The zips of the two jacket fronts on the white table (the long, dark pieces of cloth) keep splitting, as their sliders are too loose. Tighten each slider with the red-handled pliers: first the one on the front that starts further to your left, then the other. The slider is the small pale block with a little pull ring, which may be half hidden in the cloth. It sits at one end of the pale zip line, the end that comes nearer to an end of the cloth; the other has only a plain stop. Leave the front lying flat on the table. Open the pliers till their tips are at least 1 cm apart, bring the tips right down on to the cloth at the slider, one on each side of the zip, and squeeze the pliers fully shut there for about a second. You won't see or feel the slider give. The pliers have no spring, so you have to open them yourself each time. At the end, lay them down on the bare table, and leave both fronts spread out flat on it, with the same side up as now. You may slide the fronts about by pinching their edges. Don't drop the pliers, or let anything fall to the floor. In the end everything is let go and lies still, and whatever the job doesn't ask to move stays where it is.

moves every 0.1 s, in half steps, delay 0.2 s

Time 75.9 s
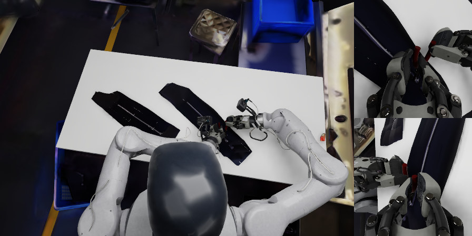C571 R557768336412547510536552577009e625695266 L553771333544556570584447490009e452705298

R492498500505488488492e489480517 L506496504497510512491
R490498501503492490492e491480515 L508496506498506508491
R490498501 L508498506
R494500498 L506498504
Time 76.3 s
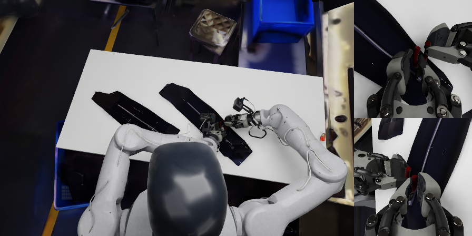C571 R556767336415553506535548580009e624693267 L553770334543560567587452487009e453701298

R494498498 L504498502e506488500
R492498496 L504496500e506488500
R492498496 L504496502
R494496498 L504496502
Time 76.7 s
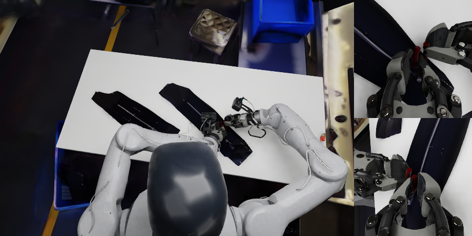C571 R556768337416553506536548580009e624692268 L554771334543561567587453487009e454700298

R494496498 L504496502
R494496498 L504496500
R494498496 L504496500
R494498496 L504496500
R494498496 L504496500
R494496496 L504496500
R494496496 L504496500
R494498496 L504496500
R492498496 L504496500
R502490500499506510492 L498488498503494490491
R510482501495512518492 L490482495505486484491
R514470501495514516492 L492468492503484484491
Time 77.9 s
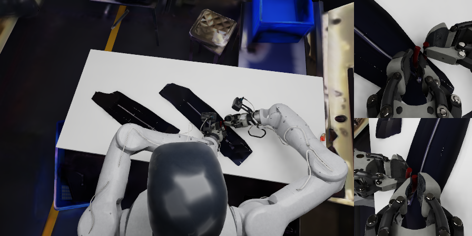C571 R556767337415552507536548580009e624692267 L553770335543559569587451487009e454700298

R512460501495512512492 L496458494503488486491
R510450501497510510492 L498448498503490488491
R510448501498510508492 L498446498501492490491
R506468502500506504492 L500466498502496496521
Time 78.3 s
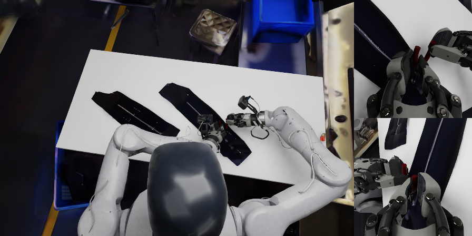C571 R558759337411543513537555574009e627692263 L552763334542552574582443494009e451702298

R504486502 L500484500502498498521
L500496502500500500518
L496500506
R500502496 L494498508
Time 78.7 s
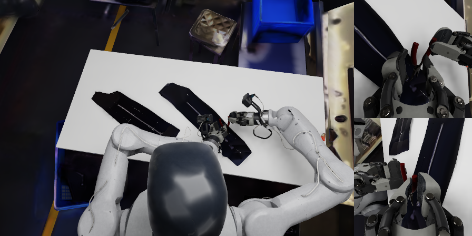C571 R558755338410541516538556574009e628691260 L552758332543551575581441494027e451702299

R500502496 L495498510
L496498506
L489488489
L480478469
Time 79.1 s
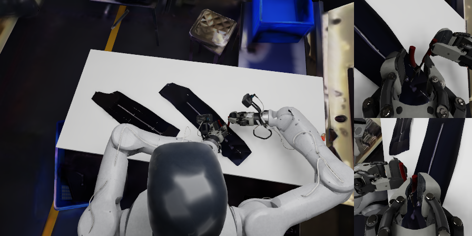C571 R558755337410541515538556573009e628691260 L552758333542551575581441495029e450702299

R514500505494506500492 L478474467500504500510
R531500512488512503492 L477478477500506500510
R554502525482522503492e507512488 L459472482500510500517e452456507
R566504528476528503492e507514484 L447468479500514500512e432444506
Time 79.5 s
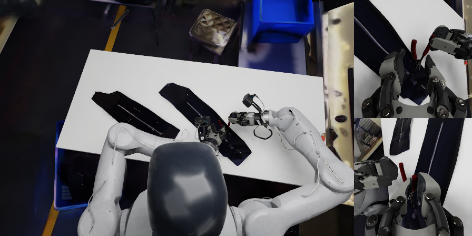C571 R561755338410541517540560570009e628691259 L548754328543551574581441493038e444699299

R568506528474530506492 L436470494500516500514
R566510526476530505492 L432476504500518500508
R559518522474532504492 L427480514502516502510
R555524521474532504492 L427482516502516502506
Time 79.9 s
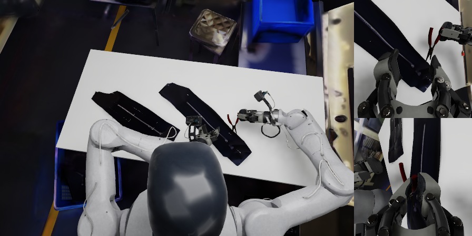C571 R573755344413542527550572549009e629693257 L536749326552551568579441484055e430690299

R549524519474530506492 L427484516500516500509
R549528519474530506492 L427482516500516500506
R547530517474530504492 L427482516500516500510
R547530515474530504492 L427482516502516500507e413476445
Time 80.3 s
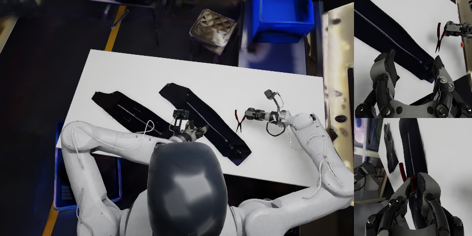C571 R583760348419545538555581523009e630694256 L523745328560551561577441474065e412681292

R547528515474528504492 L425484519502516502509e416484441
R549530515472530504492 L425486517500516500506
R547530517472530506492 L439486516500512500507
R543528517474528506492 L451490515500508502500
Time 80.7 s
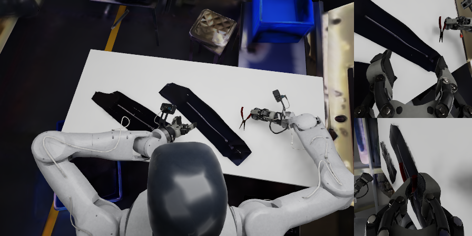C571 R592765351427550545554584495009e630694256 L509742331568551552572441464075e397676283

R543532517474528504492 L476494507
R543532517474530504492 L490498507
R533540514480522501492
R521544509488512501492e486500533
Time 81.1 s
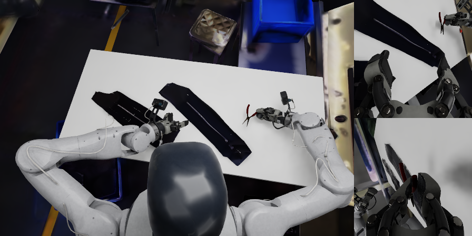C571 R601771355434556550546583468009e629695258 L503740332569552550571442461079e391675277

R510540503492506500492e486498533
R506536500
R500528502
R500528500
